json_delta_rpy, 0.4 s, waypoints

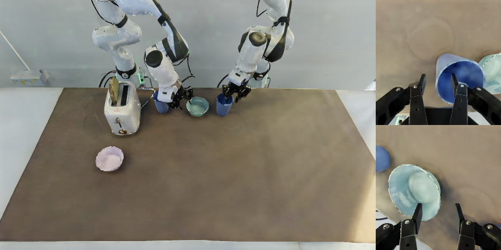R 354 -41 83, -15 34 -93, 38 -85 -37, 49. L 332 190 96, 1 -12 -99, 8 -99 12, 48. Camera 1047 -36 891, -58 1 -82, 0 100 1

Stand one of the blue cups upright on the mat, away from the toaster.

{"right": {"grip": 0.55}, "left": {"rotation": {"roll": 0.0, "pitch": -0.1, "yaw": 0.0}, "grip": 0.07}}
